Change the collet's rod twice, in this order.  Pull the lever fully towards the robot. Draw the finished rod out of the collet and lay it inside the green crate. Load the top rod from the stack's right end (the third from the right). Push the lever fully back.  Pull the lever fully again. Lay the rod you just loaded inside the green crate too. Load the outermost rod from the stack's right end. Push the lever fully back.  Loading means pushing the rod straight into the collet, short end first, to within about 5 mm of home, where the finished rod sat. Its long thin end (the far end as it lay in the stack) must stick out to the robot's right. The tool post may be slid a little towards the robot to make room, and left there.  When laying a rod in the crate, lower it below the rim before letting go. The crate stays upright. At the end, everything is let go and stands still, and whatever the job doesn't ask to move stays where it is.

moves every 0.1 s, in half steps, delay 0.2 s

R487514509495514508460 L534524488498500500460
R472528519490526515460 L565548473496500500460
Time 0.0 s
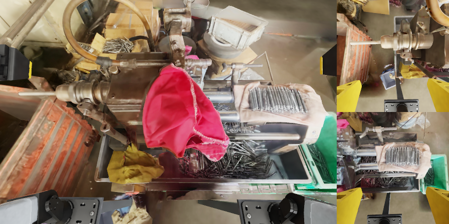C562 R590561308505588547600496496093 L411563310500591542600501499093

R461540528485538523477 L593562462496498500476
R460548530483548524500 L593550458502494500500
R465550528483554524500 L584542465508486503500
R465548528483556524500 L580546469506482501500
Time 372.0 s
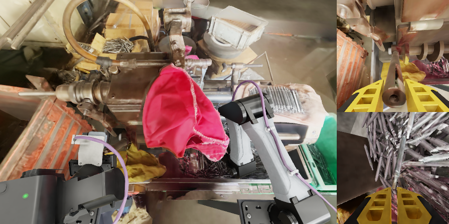C562 R541692307460575552572561467004 L452615279498575566600506496026

R514486516513504491500
R514484516513504491500
R514484516515504494500
R512484517513506495500
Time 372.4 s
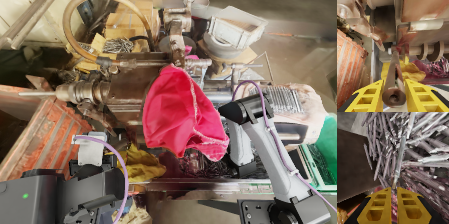C562 R541693307461576552574559469004 L452615279498575566600506496026

R510484519513506495500
R510482519512508497500
R510484519512508497500
R510484521512508497500
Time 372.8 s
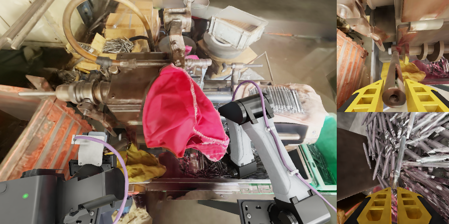C562 R542693306462576552576558470004 L452615279498575566600506496026

R508482521512508497500
R508482521512508497500
R508484521512508497500
R508484521512508497500
R508482521512508499500
R508482521512508499500
R508482521512508499500
R508482521512508499500
R508482521512508499500
R508482521512506499500
R503482525514506500500
R501482526514504502500
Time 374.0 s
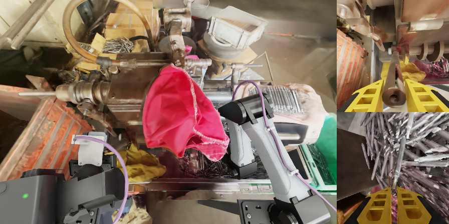C562 R543693306463577552576557469004 L452615279498575566600506496026

R499482526514504502500
R499482526514504504500
R505482529514506504500
R511480531514508502500
R513482530514510502500
R515482530514510502500
R517480530514510502500
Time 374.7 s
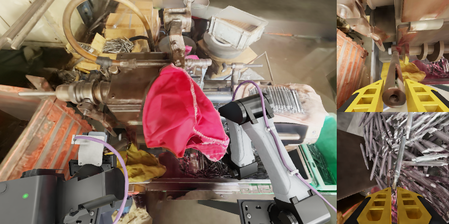C562 R543693306464578552576556468004 L452615279498575566600506496026

R517480532514510502500
R517480532514510502500
R512480534516510502500
R510480533516508504500
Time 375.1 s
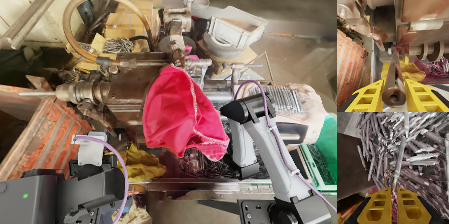C562 R546693305467579552576555465004 L452615279498575566600506496026

R508478533516508504500
R506478533515506506500
R502478532515504506500
R496476532515502508500
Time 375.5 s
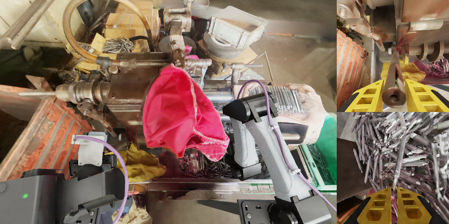C562 R550694304471580552576552461004 L452615279498575566600506496026

R493476529515500508500
R494476532515502508500
R494476534517502508500
R492476531517500508500
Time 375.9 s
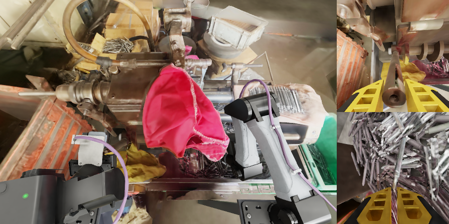C562 R551694305473581553575552459004 L452615279498575566600506496026

R490476531517500508500
R489476531517500508500
R489476531517500508500
R489476531517500510500
R489476531517500510500
R489476531517500510500
R489476531517500510500
R489476531517498510500
R489476531517498510500
R487476529517498508500
R487476529515498508500
R487476529517498508500
R487476529517498508500
R487476529517498508500
R490484519511498505500
R493492511506498505500
R494496503502498504500
R494502499498498502500
R494502497
R496504496495504506500
R497504494493508507500
R495502491491512511500
R493504489488514515500
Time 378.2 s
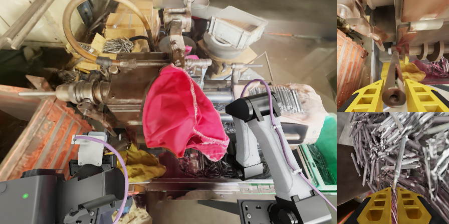C562 R551694305473580553574552458004 L452615279498575566600506496026

R489504487488508515500
R484504484488502515500
R482504482489496513500
R476504479491490511500
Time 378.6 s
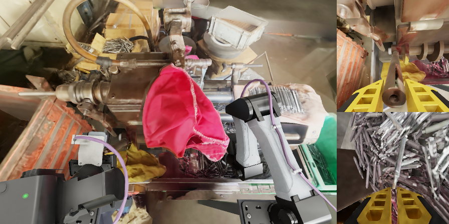C562 R551693306473580554569555453004 L452615279498575566600506496026

R476504477491488511500
R476504477491488511500
R476506477491488511500
R476506477491490511500
R476506477491490509500
R476504479491490509500
R476504477491488511500
R476506477491488511500
R474506477491488511500
R476506477491488509500
R476504477491488509500
R476506477491488509500
R474506477491488511500
R467504472488484515500
R459502469488482519500
R453498467488476521500
R448494464489472525500
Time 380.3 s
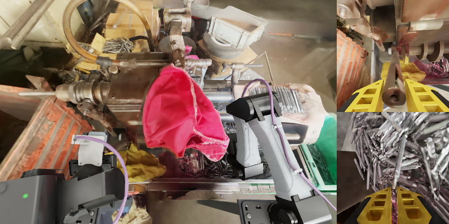C562 R552693306472580554568556453004 L452615279498575566600506496026

R445482474493470529500
R444472478492470531500
R448468476490474535500
R449464472488476539500
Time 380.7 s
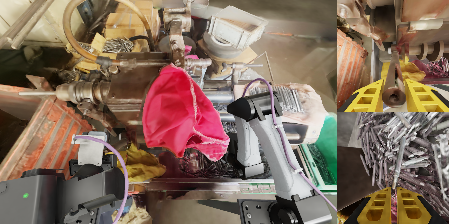C562 R549690307464576554566562457004 L452615279498575566600506496026

R456470457481478540500
R459468449477480542500
R461474449478482536500
R461482451481484528500
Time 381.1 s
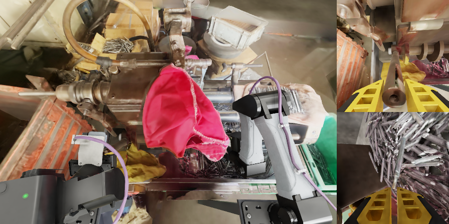C562 R547687307455572553561568458004 L452615279498575566600506496026

R463490454483484522500
R465494452482484520500
R467494454484484518500
R467496454484484518500
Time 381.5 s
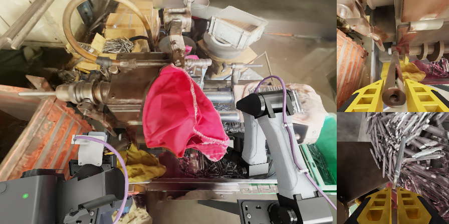C562 R547686305451571550557570456004 L452615279498575566600506496026

R467496454484484518500
R467496454484484518500
R467496454484484518500
R467496454484484518500
R471496456484486516500
R476500461485488512500
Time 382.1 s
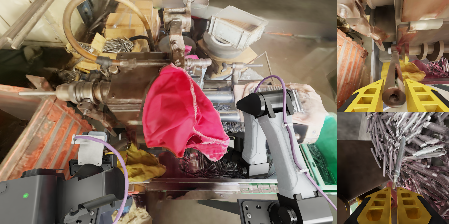C562 R546686305449571549556570456004 L452615279498575566600506496026

R483502468487490509500
R485504470489490507500
R487504470489492507500
R487504472489492505500
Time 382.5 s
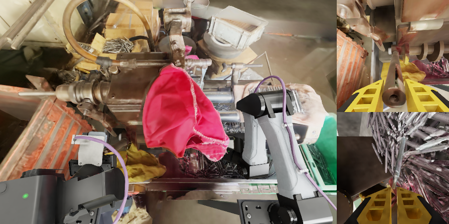C562 R545685303446570547554572456004 L452615279498575566600506496026

R487504472489492505500
R489504473489492505500
R489504473489492505500
R489504473489492505500
R489504473489492505500
R489504473489492505500
R491506475490492503500
R492508477490494501500
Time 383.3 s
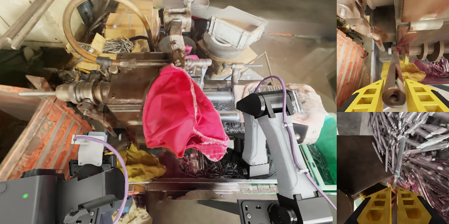C562 R544685303445569546553572456004 L452615279498575566600506496026

R496508481492494499500
R498510484492496499500
R498510484492496499500
R498510484492496499500
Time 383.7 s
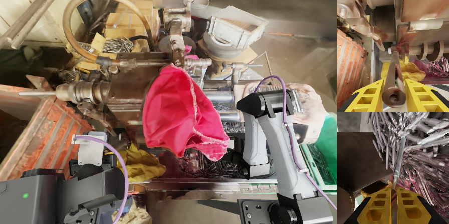C562 R543684302443569545553573456004 L452615279498575566600506496026

R498510484492496499500
R498510484492496499500
R498510484492496497500
R498510484492496497500
R500510486492496497500
R500510486492496497500
R500510486492496497500
R501504472485496504500
R503498458478496514500
R509494453476496517500
R513492455476496517500
R515494459478496514500
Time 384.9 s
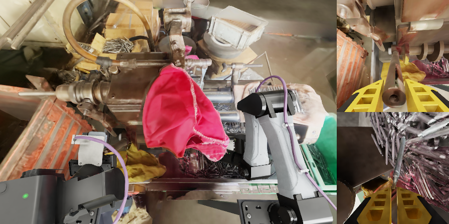C562 R543684299439568541551573455004 L452615279498575566600506496026

R513498455479494512500
R517502454481494508500
R519504452481494506500
R521504454480498502500
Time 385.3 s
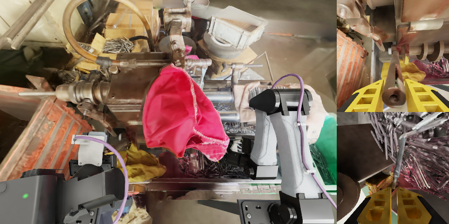C562 R547681295435566537547574451004 L452615279498575566600506496026

R523502454476500499500
R534502451470504495500
R546502447469506490500
R557504440468504482500
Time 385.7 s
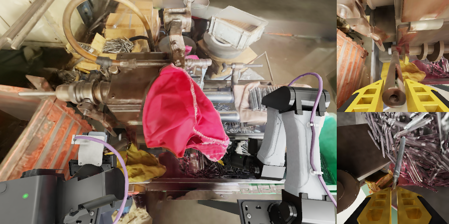C562 R551680292435568535547572448004 L452615279498575566600506496026

R561506436470498477500
R564506435475490469500
R566506435477482467500
R564504431480476466500
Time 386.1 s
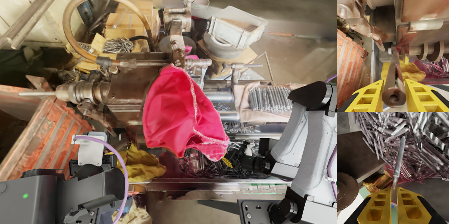C562 R561677289443575533551563442004 L452615279498575566600506496026

R561502422478470465500
R558498416475464467500
R555490418477458467500
R557484420479450470500
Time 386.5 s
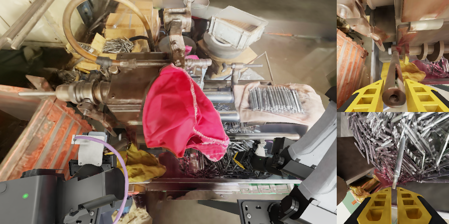C562 R573675286456584531567554449004 L452615279498575566600506496026

R555480422481446470500
R562470428481442470500
R566462433481438468500
R575444440480438464500
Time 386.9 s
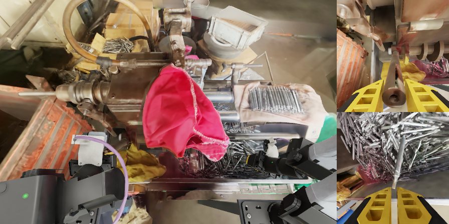C562 R583671282467591527584541463004 L452615279498575566600506496026

R579434438478438461500
R562438434473446469500
R542448430470454477500
R546452427469478489500
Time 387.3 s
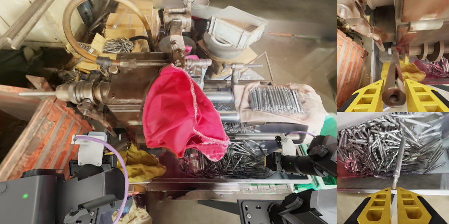C562 R600660280488596524599514492004 L452615279498575566600506496026

R566446429472500495500
R589434427476516497500
R589428425478520498500
R601440447489520505500
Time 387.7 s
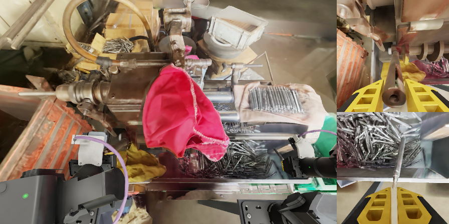C562 R613652274498598520600503494004 L452615279498575566600506496026

R616456475499520510500
R638470489511520511500
R642482494519520514500
R637506519521510508500
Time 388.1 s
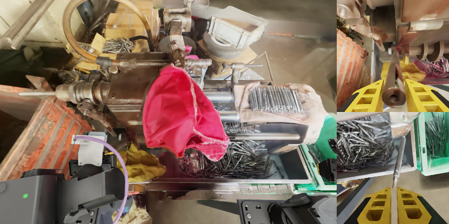C562 R634644270508597522598496482004 L452615279498575566600506496026

R633528553520500502500
R628550583518494498500
R632560595519492492500
R634564601522494486500
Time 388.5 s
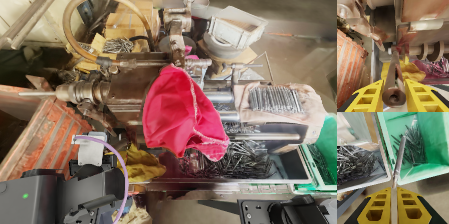C562 R660645273512594531597496476004 L452615279498575566600506496026

R634570601522496484500
R622578600522496484500
R614586601524498485500
R571562570517500494500
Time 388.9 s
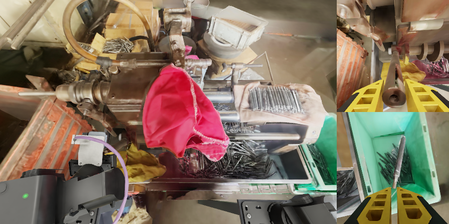C562 R685658290521588542597486482004 L452615279498575566600506496026

R536536538512502501500
R510512515507504507500
R509506509505506507500
R506510505503506506500
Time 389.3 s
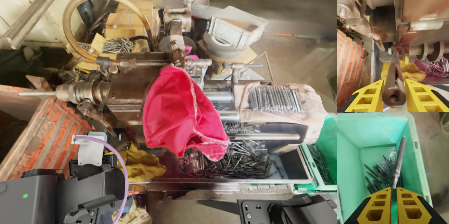C562 R693665298525584548597481483004 L452615279498575566600506496026

R504512504501506508500
R502512502501506508500
R500512502501506510500
R500512502501506510500
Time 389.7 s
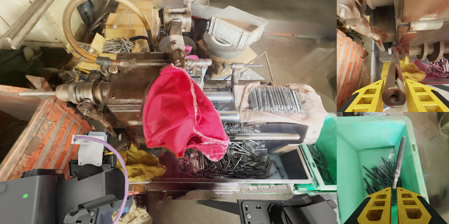C562 R694665299526583549597480483004 L452615279498575566600506496026

R500512502501506510500
R500514502501506510500
R500514502501506510500
R496516502501506510500
R492520499501504512500
R490520499501504512500
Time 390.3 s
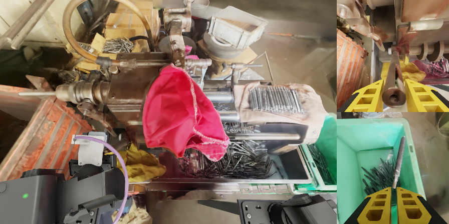C562 R695664299527583549596480482004 L452615279498575566600506496026

R490520499499504512500
R490520497499504510500
R492520497499504510500
R492550497499504510500
R492580497499504510500
R492598497499504510500
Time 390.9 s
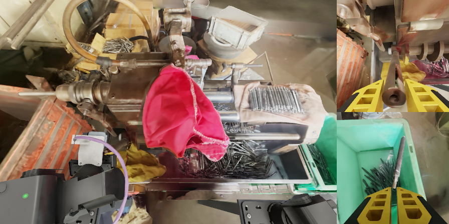C562 R695664299527583550596480482004 L452615279498575566600506496026

R494606495499504510500
R500600498501504506500
R510584501
R510584501
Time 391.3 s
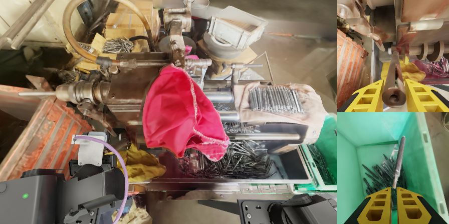C562 R692679299523584549597483482004 L452615279498575566600506496026

R508590499
R506586499
R500592496502504504500
R498592496499504506500
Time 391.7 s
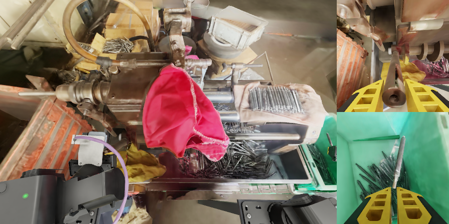C562 R694692299525583549597482482004 L452615279498575566600506496026

R502590496
R498564496501504506500
R495556493501504506500
R496550496501504506500
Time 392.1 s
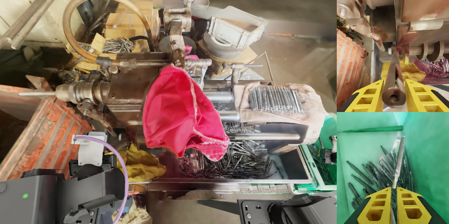C562 R694704299525584549597482482004 L452615279498575566600506496026

R500552498
R492554495499502506500
R487546492499502508500
R487542492499502508500
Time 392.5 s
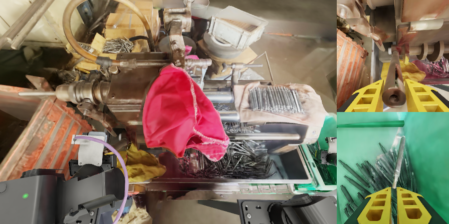C562 R695708300525583550597481482004 L452615279498575566600506496026

R489538493499504506500
R491538493499504506500
R489540493499502508500
R489542493499504508500
